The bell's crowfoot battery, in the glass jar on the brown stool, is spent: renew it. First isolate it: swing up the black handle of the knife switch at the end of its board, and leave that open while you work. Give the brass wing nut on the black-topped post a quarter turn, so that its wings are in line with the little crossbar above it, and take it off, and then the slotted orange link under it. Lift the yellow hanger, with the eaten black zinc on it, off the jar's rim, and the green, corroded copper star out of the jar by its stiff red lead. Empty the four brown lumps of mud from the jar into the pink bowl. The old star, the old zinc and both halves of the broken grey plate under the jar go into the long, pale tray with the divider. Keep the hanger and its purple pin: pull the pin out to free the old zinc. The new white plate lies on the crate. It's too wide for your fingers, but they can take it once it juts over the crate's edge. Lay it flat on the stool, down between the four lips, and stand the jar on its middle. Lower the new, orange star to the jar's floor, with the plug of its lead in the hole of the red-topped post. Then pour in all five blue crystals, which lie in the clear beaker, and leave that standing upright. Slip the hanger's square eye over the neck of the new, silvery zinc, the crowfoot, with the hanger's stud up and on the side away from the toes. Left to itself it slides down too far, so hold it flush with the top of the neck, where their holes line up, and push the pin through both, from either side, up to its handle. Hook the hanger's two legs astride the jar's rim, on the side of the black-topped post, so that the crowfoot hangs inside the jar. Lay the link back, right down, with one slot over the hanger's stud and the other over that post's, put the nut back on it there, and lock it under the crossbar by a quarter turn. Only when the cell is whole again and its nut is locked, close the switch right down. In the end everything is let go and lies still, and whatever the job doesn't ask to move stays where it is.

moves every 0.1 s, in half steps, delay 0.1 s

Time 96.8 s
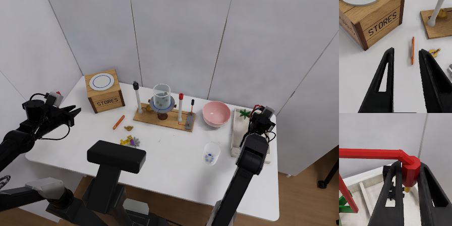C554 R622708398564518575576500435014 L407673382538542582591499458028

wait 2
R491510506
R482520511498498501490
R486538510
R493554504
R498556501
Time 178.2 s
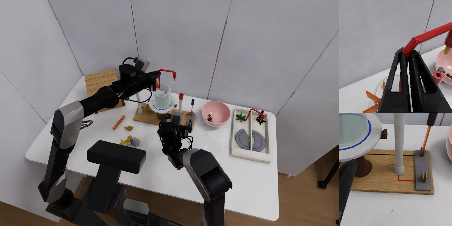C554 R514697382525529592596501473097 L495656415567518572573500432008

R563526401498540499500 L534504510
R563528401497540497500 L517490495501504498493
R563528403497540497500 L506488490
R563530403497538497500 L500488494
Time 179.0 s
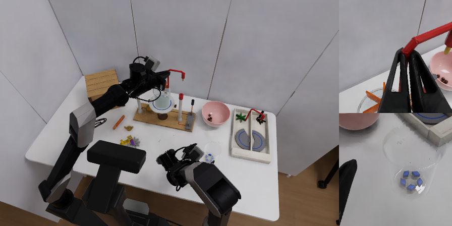C554 R541712346571530563565504424097 L502657417569519570571499430008

R504544493494500493500
R504524493492500492500 L498496499
R503506495497500495500 L498496499
R503504495
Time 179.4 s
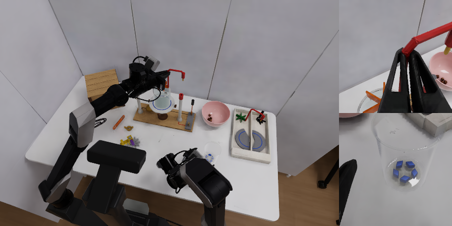C554 R541717346572530563565502424097 L502656416569518570571499430008

R503504495
R503504495
R503502495
hold
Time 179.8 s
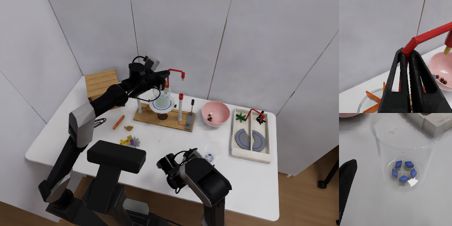C554 R541717346572529563565501424097 L501656416569518570571499429008

hold
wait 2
R509516512 L497512497
R521534524 L492526494501498502493
R539538529 L492542494
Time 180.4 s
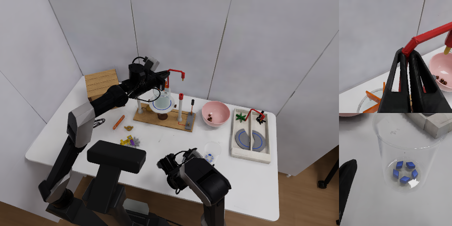C554 R541719347572528564567500425097 L501657416569517570571499430008

R547534529 L495546497
R551528530 L498550501
R552526532 L497552503
R536520519 L497552503
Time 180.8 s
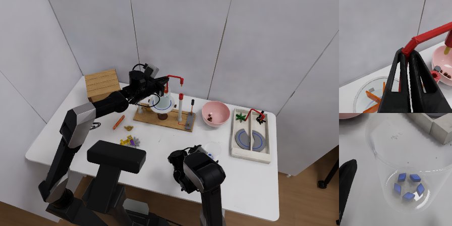C554 R549724355571528564567501426097 L500667416569518570571500430008

R519514503 L496550501
R508506500496502501460 L498552501
R504502501498500501460 L499554502
R502500501501500502460 L499536502
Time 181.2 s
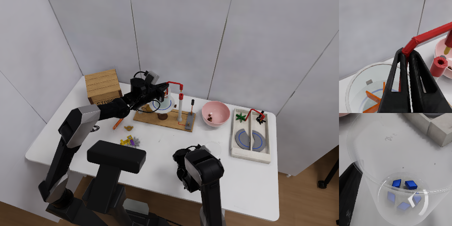C554 R551726355573529562565499424078 L500675416569518570571500430008

R502498501502500501460 L499520502
R502498501500502500460 L499506504
R502500501500502500460
hold
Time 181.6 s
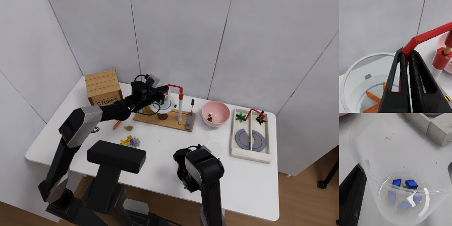C554 R552726355573530562565498424073 L500678416569519570571500430008

hold
hold
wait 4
L503498497
L509496494
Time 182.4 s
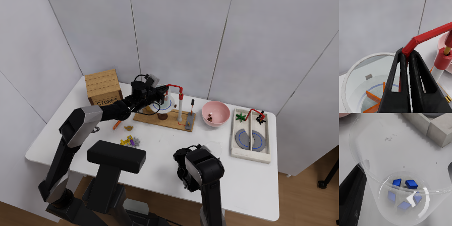C554 R552726355573529562565499424073 L500678416569519570571500430008

L507506494
L505516495
L501522496
L501524496
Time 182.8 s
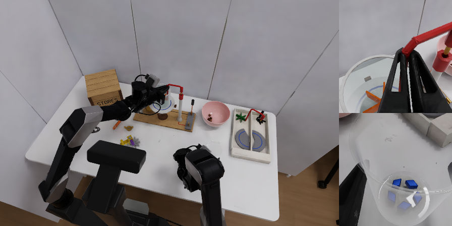C554 R552726355573529562565499424073 L501679416569518570571500430008

L501522498
L501520498
L501514498
L501508498
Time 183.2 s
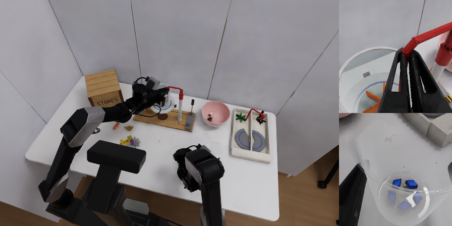C554 R552726355573529562565499424073 L501682416569518570571500430008

L501504498
L501502498
L501502498
L501502498
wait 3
R498474501 L499500498500500500517
R497448503502498501490 L499500498500500500517
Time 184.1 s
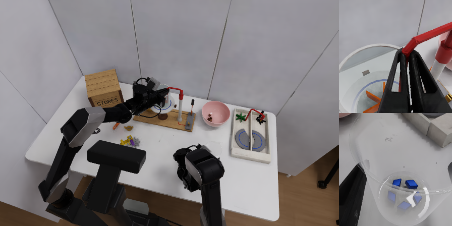C554 R552726355573530562565498424073 L501683416569519570571500430009

R485418512508496506490 L485492483500500500513
R477408514509492510490 L467486469
R447408535509482518490 L456472458
R423414547509474525490 L451464455
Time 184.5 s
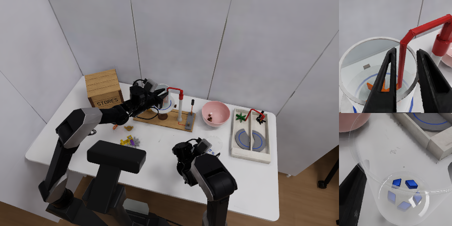C554 R548712358568534565569500427073 L496680411569519570571500430024

R409420555507470527490 L438460446500498500506
R409426555505470528490 L428458440498496501506
R407432555503470526490 L425490435498490501500
R409434555503470526490 L423526435496484501500
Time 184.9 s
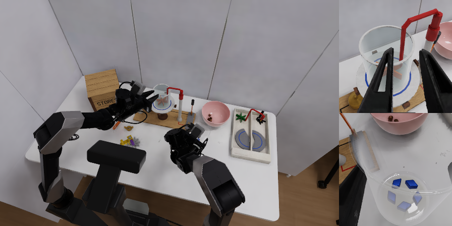C554 R533701368549543576579514441073 L485673401567518572573500432029

R407436555503470526490 L431566435491482504500
R409438555503470526490 L434580439491482504500
R409442555500470525490 L439580440491482504500
R409444557500472525490 L439580442491480504500
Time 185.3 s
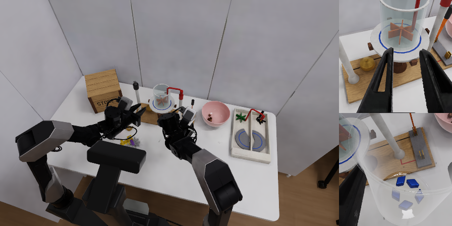C554 R513686380520550585586532461073 L469686388554523581584498445029

R410444559500472525490 L441578441493482504500
R410448559500472525490 L441580441493482504500
R410450561500472525490 L439584442491482506500
R410452561502472524490 L439584442491482506500
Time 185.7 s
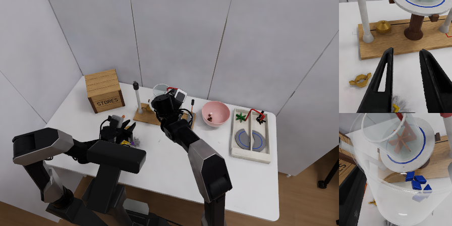C554 R496673391493550586585548479073 L457701377541527587591496459029

R414456568506476523490 L440584443493482506500
R416462574510478524490 L442586443491484506500
R424476588523484525490 L452570453494488508500
R436490602533492524490 L464552464496492507500
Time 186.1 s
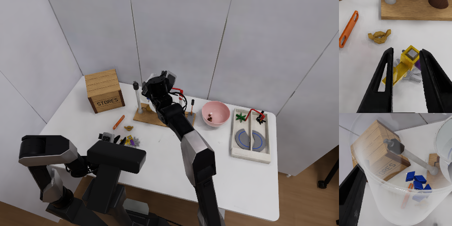C554 R480660404471535589576565499073 L446715367528531591596496472029

R460520577521500540490 L482528480497496505500
R478540549508502554490 L494512493
R497548521497500552490
R504538507495500553490
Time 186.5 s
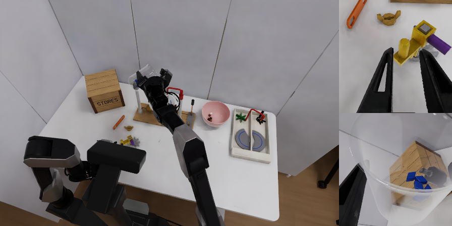C554 R474665416463515591549587506073 L444718365526533591596497473029

R508518498497500530490 L498504501
R505500495502500506490 L498504501
R501488496
R499488496
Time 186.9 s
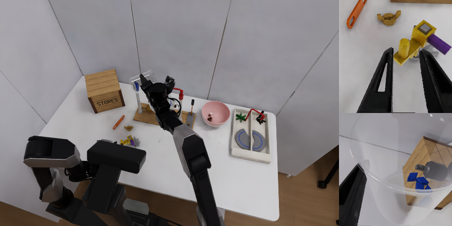C554 R475668416461512591538592504073 L443718365526533591596497473029

R499494496
R499494496
R499494498
hold
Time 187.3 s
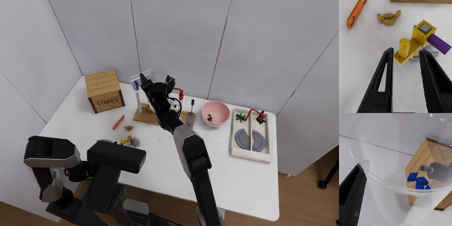C554 R475667416461511592538593504073 L443718365526533591596497473029

hold
hold
R500502500499500504490
R500504500498500509490
R502508499498500515490
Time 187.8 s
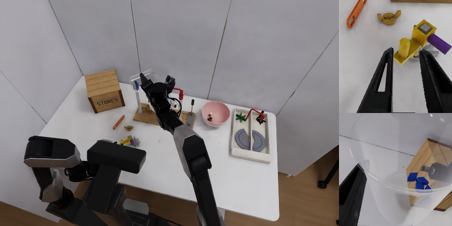C554 R475667416461511592536593504073 L443718365526533591596497473029

R502508499497498519490
R506510500497500519490
R509508502497500519490
R509510502497500521490
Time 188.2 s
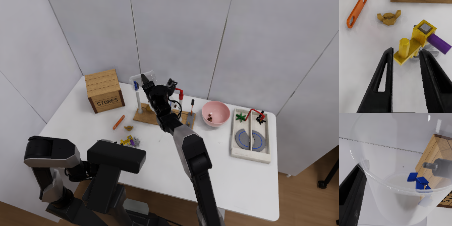C554 R475669416459507591522597502073 L443718365526533591596497473029

R509510502497500521490
R507514504497500519490
R507516504497502519490
R507518504497502519490
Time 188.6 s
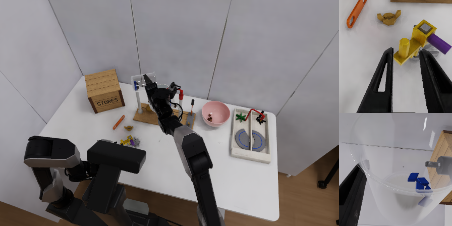C554 R476670415459502591509600502073 L443718365526533591596497473029

R509520504494500518490
R512518505494500518490
R512514505497500519490
R510512506497500519490
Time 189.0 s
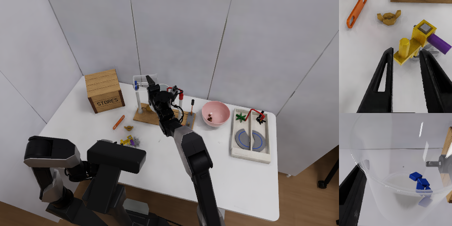C554 R477671416459498591495600500073 L443718365526533591596497473029

R510512506495500520490
R512510505495500520490
R511506503497500519490
R511504503497500519490
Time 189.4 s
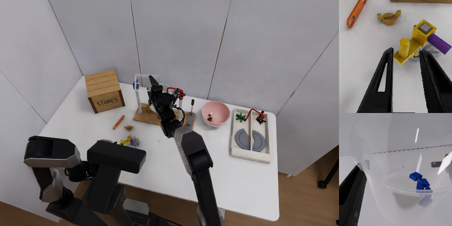C554 R479672416459494591480598498073 L443718365526533591596497473029

R511504503497500519490
R512504505497502519490
R512504505495502520490
R512504505495500520490
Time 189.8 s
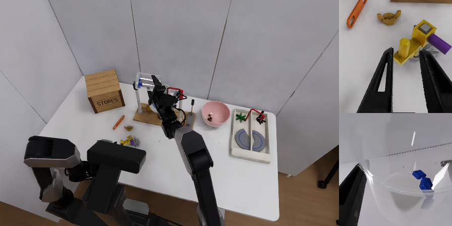C554 R480671416460490591467594496073 L443718365526533591596497473029

R514502507497500519490
R514504507497502519490
R514506505495502520490
R511508503495502514490
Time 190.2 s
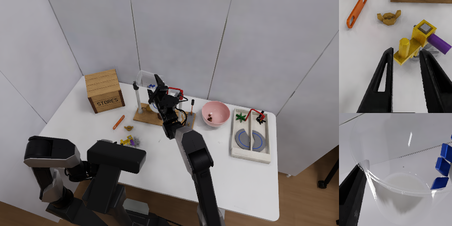C554 R482670416462486591453588494073 L443718365526533591596497473029

R512506505497502511490
R507506504498500507490
R505506505
R505508505
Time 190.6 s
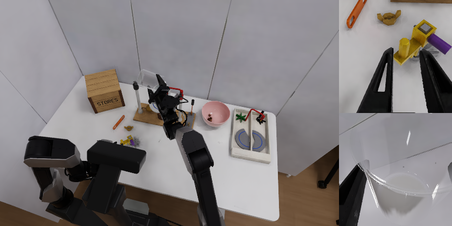C554 R483669416463484591448585493073 L443718365526533591596497473029

R503508503
R503508503
R503508503
R503508503
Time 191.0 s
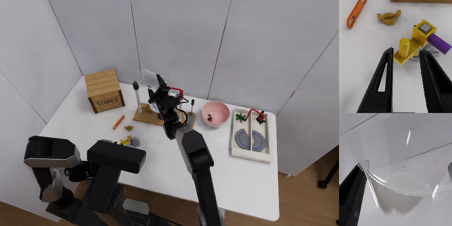C554 R484670417463485592448585493073 L443718365526533591596497473029

R501506502
hold
hold
hold
